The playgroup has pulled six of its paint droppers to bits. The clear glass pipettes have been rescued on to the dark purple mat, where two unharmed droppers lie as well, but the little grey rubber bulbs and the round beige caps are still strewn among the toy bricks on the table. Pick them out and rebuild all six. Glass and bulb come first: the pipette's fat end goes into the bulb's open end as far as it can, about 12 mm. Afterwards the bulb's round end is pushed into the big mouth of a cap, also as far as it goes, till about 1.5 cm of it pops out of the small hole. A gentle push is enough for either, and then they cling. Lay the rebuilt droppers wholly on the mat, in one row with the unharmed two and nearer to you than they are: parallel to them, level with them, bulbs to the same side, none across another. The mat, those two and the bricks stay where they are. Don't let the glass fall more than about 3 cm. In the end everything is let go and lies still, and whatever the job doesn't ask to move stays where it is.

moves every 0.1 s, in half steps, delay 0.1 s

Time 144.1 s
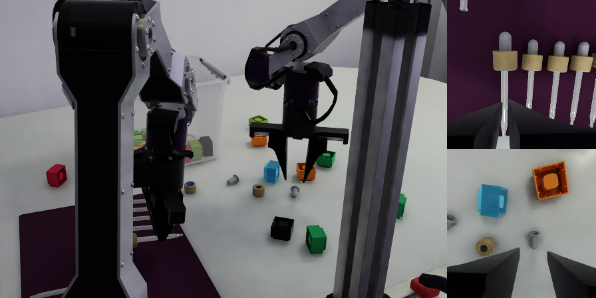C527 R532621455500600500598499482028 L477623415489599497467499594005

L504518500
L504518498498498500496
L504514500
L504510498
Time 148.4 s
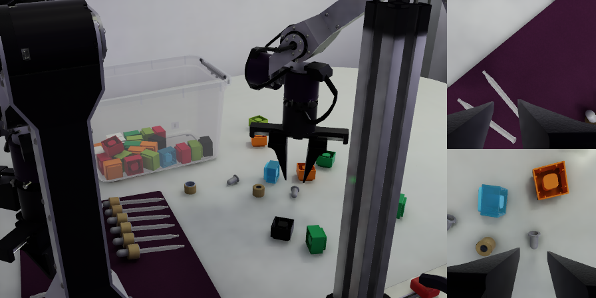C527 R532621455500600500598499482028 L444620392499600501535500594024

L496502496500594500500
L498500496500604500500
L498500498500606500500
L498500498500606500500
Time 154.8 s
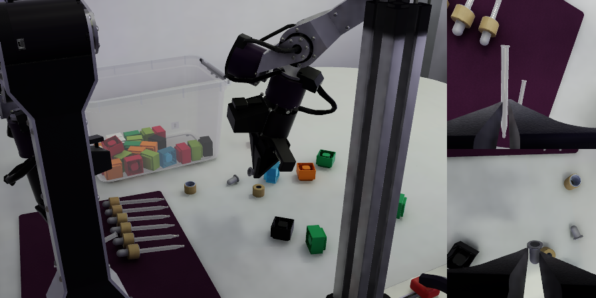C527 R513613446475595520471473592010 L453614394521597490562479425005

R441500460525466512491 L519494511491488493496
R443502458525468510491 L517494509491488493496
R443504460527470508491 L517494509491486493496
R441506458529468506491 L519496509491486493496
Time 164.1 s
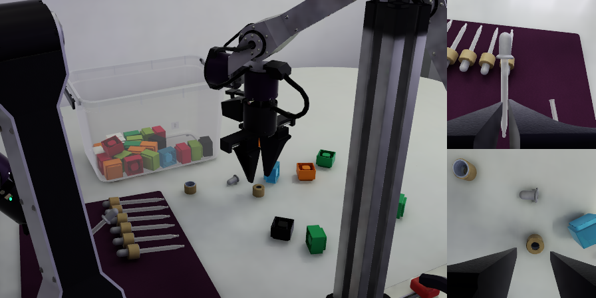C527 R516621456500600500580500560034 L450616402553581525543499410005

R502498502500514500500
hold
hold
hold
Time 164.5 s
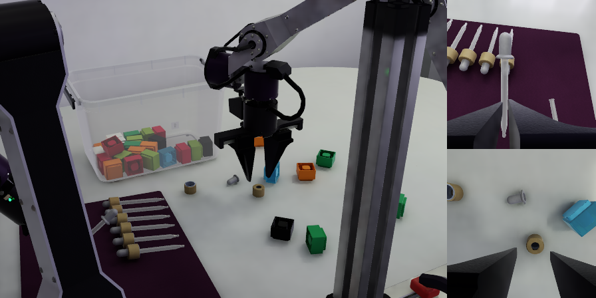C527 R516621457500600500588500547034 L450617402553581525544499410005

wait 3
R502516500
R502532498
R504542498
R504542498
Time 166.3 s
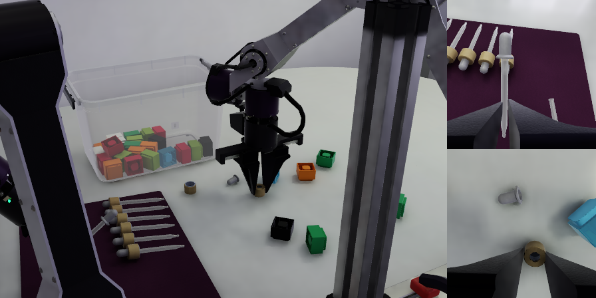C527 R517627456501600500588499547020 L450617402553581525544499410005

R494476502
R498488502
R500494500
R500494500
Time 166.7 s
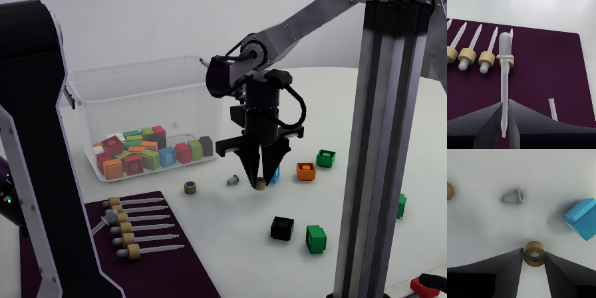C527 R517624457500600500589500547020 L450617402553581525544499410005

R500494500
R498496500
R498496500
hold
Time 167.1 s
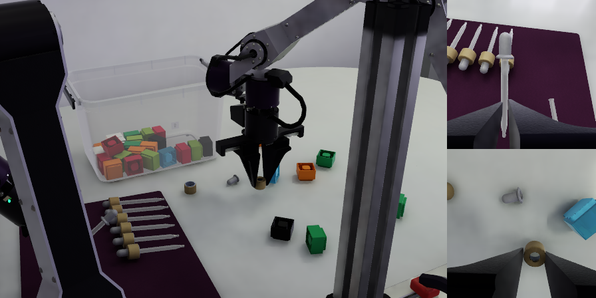C527 R517624457500600500589500547020 L450617402553581525544499410005

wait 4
R498478498496500506490
R496458496495500512490
R481446487493500519490
R468446474492500523490
R457458461490500525490
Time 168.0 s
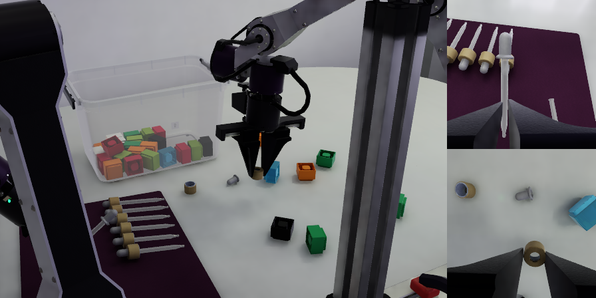C527 R515617454492600495588510546020 L450617402553581525544499410005

R450466452490500527490
R446474448492498527490
R448480446492498525490
R448482444490498525490
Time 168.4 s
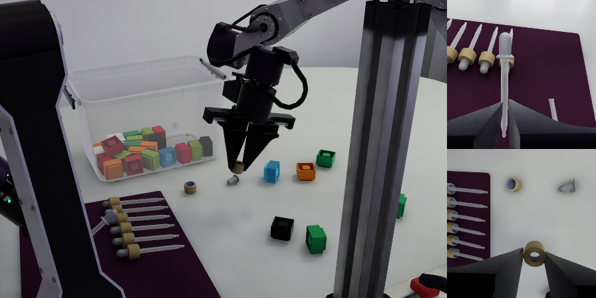C527 R505610446474596488585529544020 L450617402553581525544499410005

R450486442490498525490
R450486444490498523490
R450486442490498523490
R448486444490498525490
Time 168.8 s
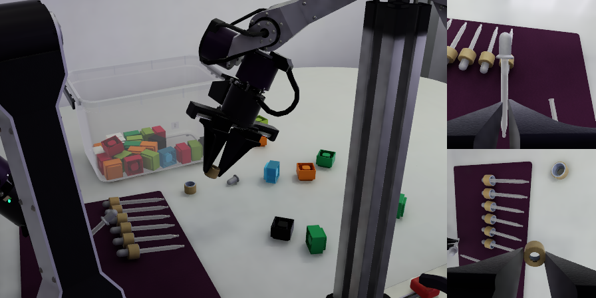C527 R495607436458589481579546540020 L450617402553581525544499410005

R450488442490498525490
R452490441490498523490
R452490441490498523490
R450492442490498525490
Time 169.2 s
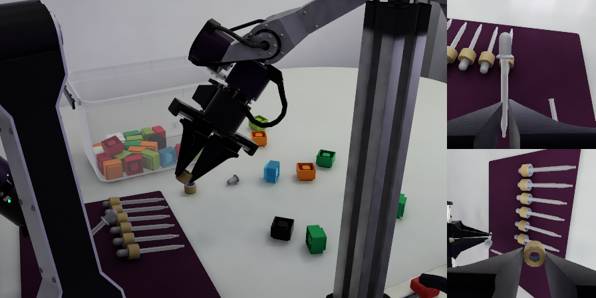C527 R484603426444579475570562536020 L450617402553581525544499410005

R448496442490498525490
R471504460493498513490
R475510466495496510490
R470510468493498513490
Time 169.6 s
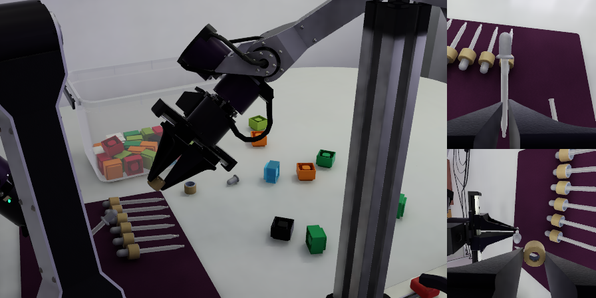C527 R475601417433568470560573533020 L450617402553581525544499410005

R468510468493500513490
R482514475496498506490
R487520481498498504490
R485520485
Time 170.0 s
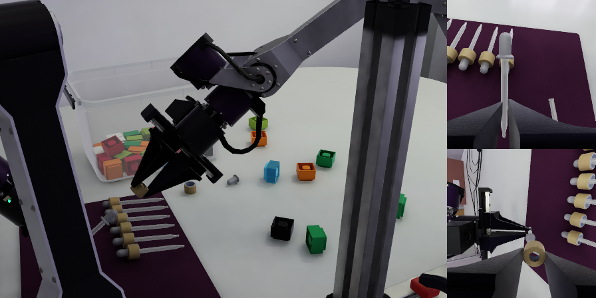C527 R470601413428562468554579530020 L450617402553581525544499410005

R485520485498500502490
R487518487
R487514491498498502490
R485512493
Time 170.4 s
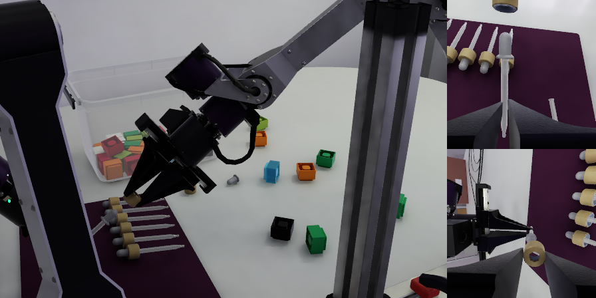C527 R468603410427560467553580529020 L450617402553581525544499410005

R485512493498500502490
R485510491
R491508493
R496506496
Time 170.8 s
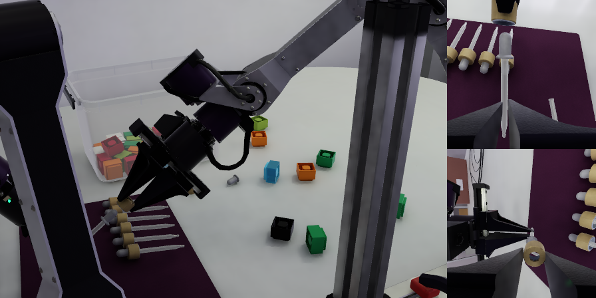C527 R466605409427559466552580529020 L450617402553581525544499410005

R498502498
hold
hold
hold
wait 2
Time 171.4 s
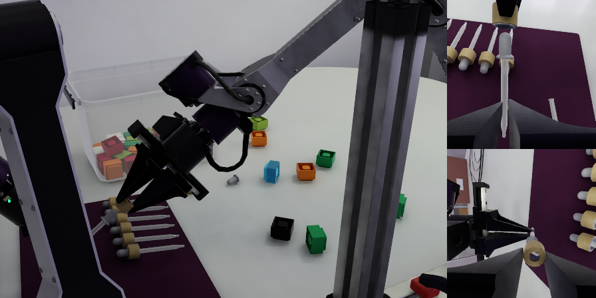C527 R465605409427559466552581529020 L450617402553581525544499410005

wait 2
R494502496
R489502493
R489502493
R490504495
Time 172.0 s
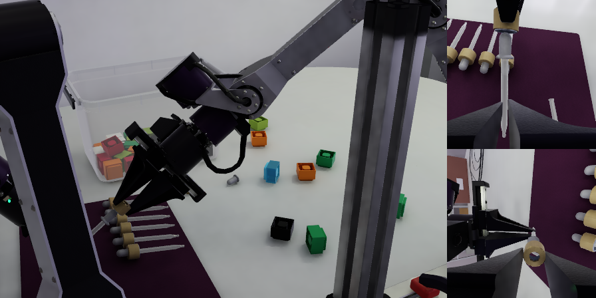C527 R464605408427559466552581528020 L450617402553581525544499410005

R490508497
R490510497
R490510497
R488510495
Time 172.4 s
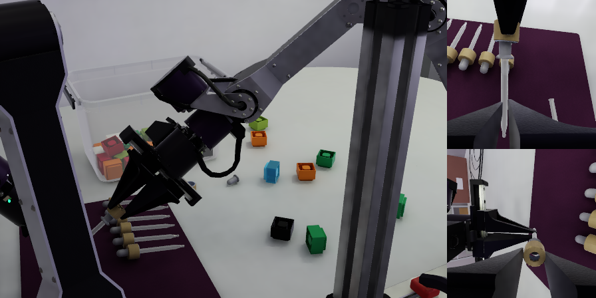C527 R462607407427559466552581528020 L450617402553581525544499410005

R490508495
R490508495
R488508495
R488508497
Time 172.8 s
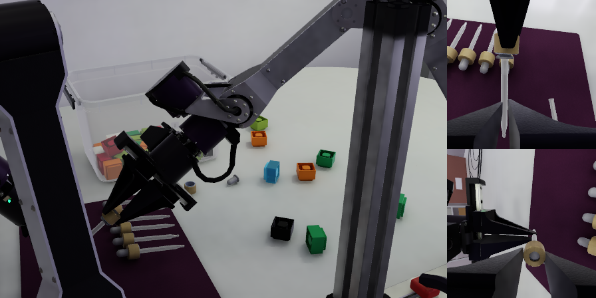C527 R460608407427559466552581528020 L450617402553581525544499410005

R489510493
R487510493
R489510493
R491510493
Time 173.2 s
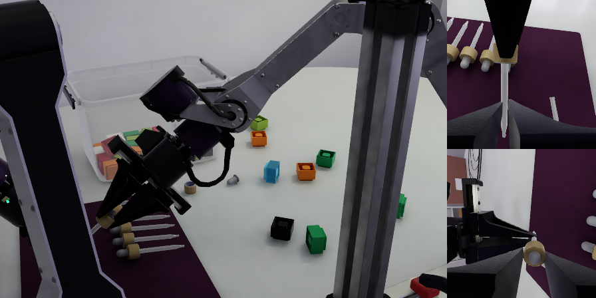C527 R458610406427559466552581528021 L450617402552581526544500410005

R491508493
R494506494
R498504496
R500502496
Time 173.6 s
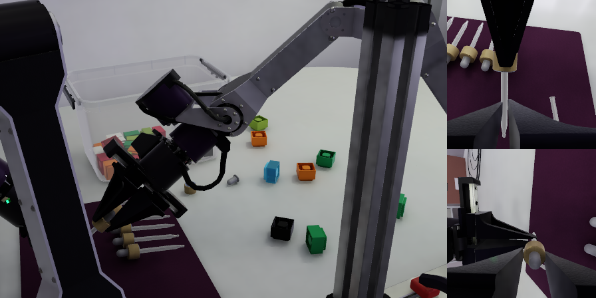C527 R457611405427559466552581528021 L450617402552581526544500410005

R500502496
R500502496
R500502496
R500502496
R500502496
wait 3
R500502496500500502514
R500500496500500502514
R500500496500500502512
R502502504 L494502498
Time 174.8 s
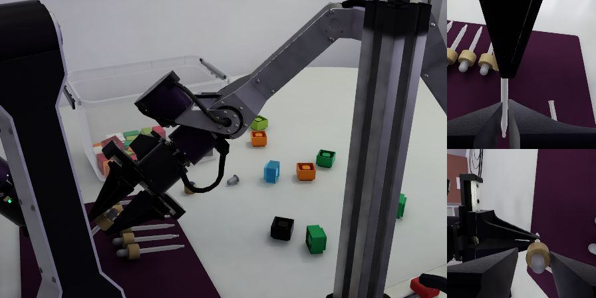C527 R457610404426558466551581529032 L451617402554580526544499410005

R503502508 L494502498
R501500508 L494502498
R500498504 L496502500
R515486511
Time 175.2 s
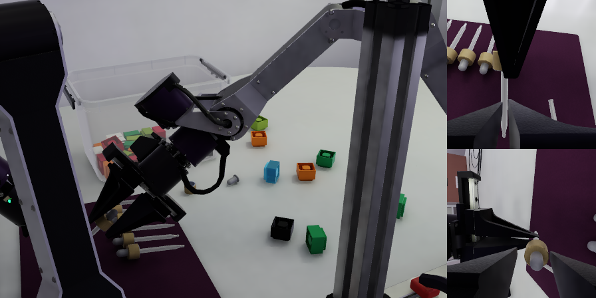C527 R457611404426558466551581529034 L451617402553581525544499410005

R531474518
R544466531508498493500
R549462538517496489500
R548466549523496482493 L506500500490488501496
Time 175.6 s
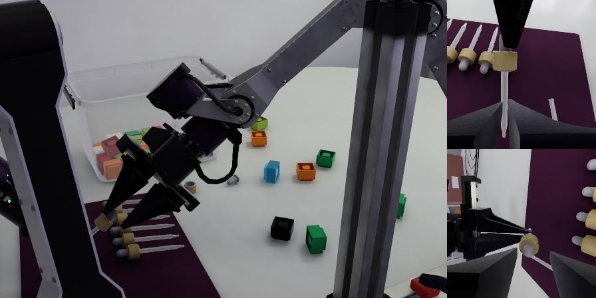C527 R463609407429563467554578532034 L450617402553581525544499410005

R548472555529494480493 L512502501480474499496
R542478559528494478500 L518500503480472499496
R539482561528494478500 L520500503480472499496
R537488563528492478500 L520498503480472499496
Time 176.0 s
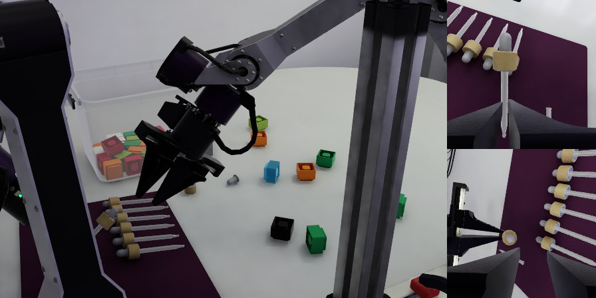C527 R473607417442578478563560549028 L452617402549584524560488421005

R537494563526490476500 L520498503480472499496
R535498564526490474500 L520500503480470499496
R535502566524492472500 L520500503480470501496
R535506564524490470500 L520500503482470501496
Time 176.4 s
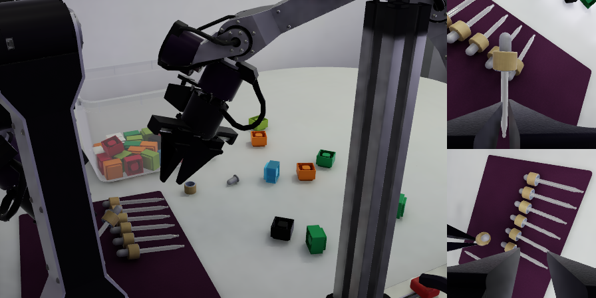C527 R481606430458590491568538563028 L454617403544587522577476440005

R535508564524490470500 L520498503482470501496
R535510564522490470500 L520500503482470501496
R535510562520488470500 L520500503484470501496
R535512564520488468500 L520500503484470501496
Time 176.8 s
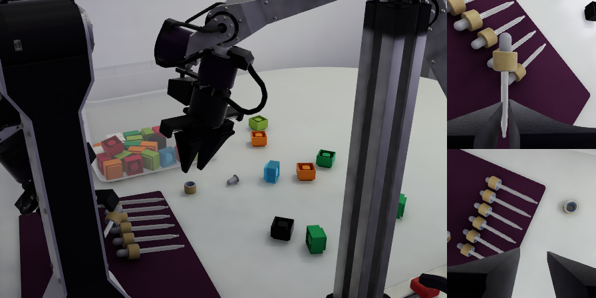C527 R489608442478597505567512573028 L457617404538590520589470464005

R537512563520488468500 L520500503484470501496
R537516561518488467500 L520500503484470501496
R537518561516490467500 L520500503484468501496
R534524560515490465500 L520500503484468503496
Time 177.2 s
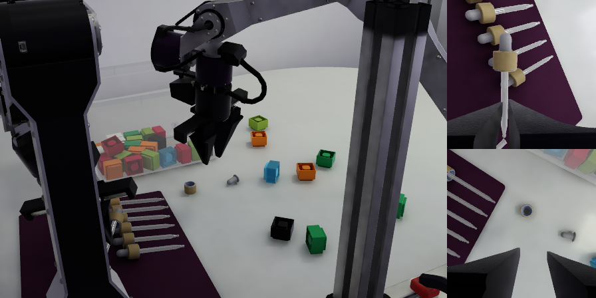C527 R496609454498598519560486579028 L460618404533593517594468492005

R536530559515488465500 L520500503486468503496
R527548542513488463500 L520500503486468503496
R518564527511490463500 L520500501486468503496
R507550508495450462500 L520500503488468503496
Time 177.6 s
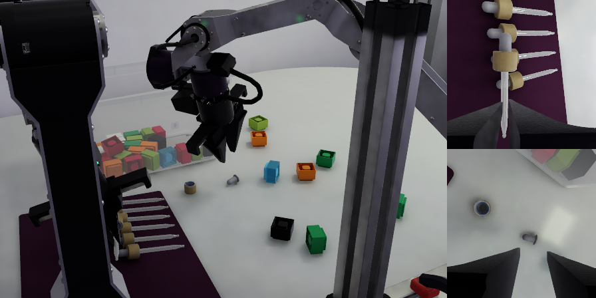C527 R503615465519593531549464579028 L463618405527595514593471520005

R502528496477410460500 L520502503488468503496
R500506494471400462500 L520502503488468503496
R498498498471402464500 L520502501488468505496
R498496498471402464500 L520502503488468505496
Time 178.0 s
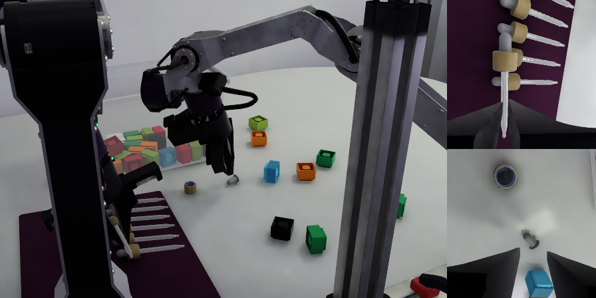C527 R504620466525591532483471594028 L466618405521597512585476546005

R498496498471402464500 L520500503490468505496
R500498496484444479500 L520502503490468505496
R500500496496486494500 L520502503490466505496
L520502503490466505496
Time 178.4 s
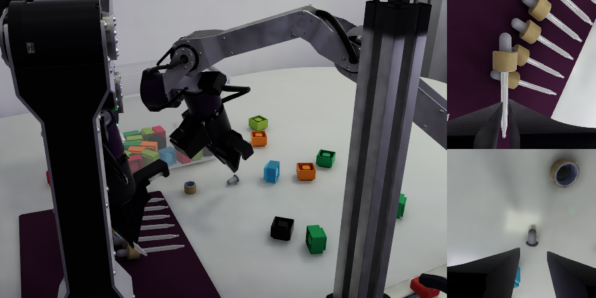C527 R504620466526591532434492575028 L469619405515598509570483569005

L520502503490466505496
L520502503492466505496
L520504503492468505496
L518504503492468507496
